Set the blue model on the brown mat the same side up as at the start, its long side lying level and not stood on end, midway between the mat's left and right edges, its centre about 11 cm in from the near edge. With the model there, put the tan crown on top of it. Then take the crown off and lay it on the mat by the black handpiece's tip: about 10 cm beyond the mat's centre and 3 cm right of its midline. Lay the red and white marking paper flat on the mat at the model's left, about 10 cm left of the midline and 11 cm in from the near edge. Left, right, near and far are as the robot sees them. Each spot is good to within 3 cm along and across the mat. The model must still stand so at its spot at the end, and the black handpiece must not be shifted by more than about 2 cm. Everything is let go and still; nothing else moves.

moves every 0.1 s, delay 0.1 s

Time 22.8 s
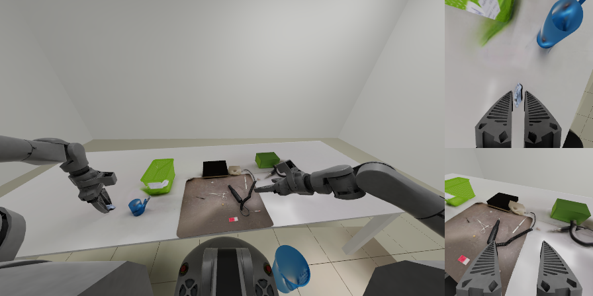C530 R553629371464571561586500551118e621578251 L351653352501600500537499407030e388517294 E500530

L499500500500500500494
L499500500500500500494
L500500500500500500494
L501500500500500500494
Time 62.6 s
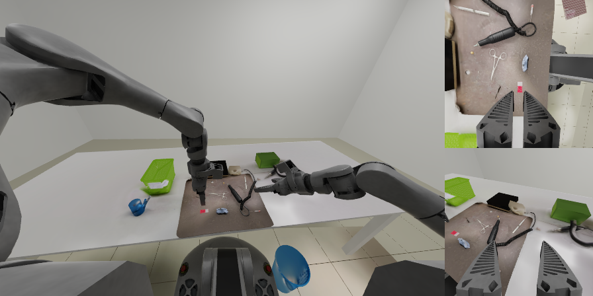C530 R553629371464571561586500551118e621578251 L476636350501600500515500401026e429492318 E500530

L499500497
L499500499
hold
hold
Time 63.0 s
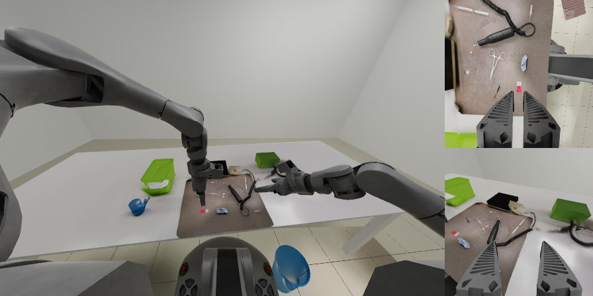C530 R553629371464571561586500551118e621578251 L476636350500600500515500401026e428492318 E500530

hold
hold
hold
hold
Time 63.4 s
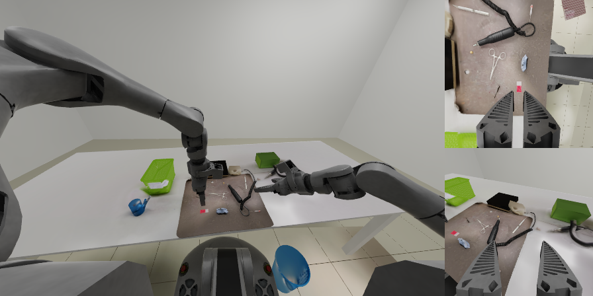C530 R553629371464571561586500551118e621578251 L476636350500600500515500401026e428492318 E500530

hold
hold
hold
hold
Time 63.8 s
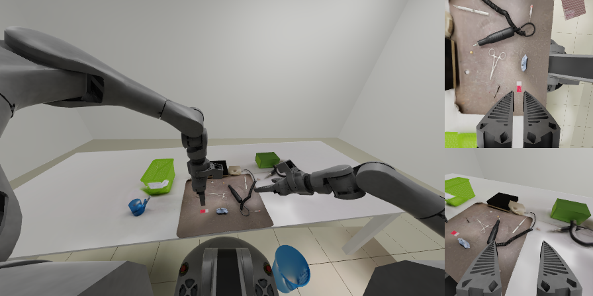C530 R553629371464571561586500551118e621578251 L476636350500600500515500401026e428492318 E500530

hold
hold
hold
hold
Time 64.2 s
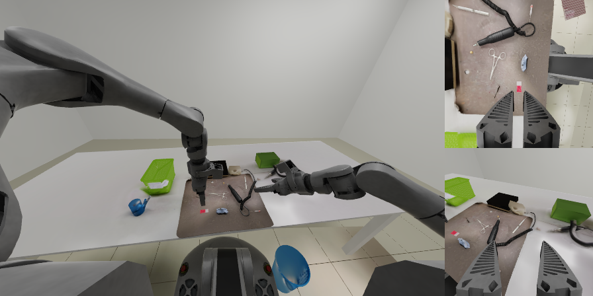C530 R553629371464571561586500551118e621578251 L476636350500600500515500401026e428492318 E500530

done
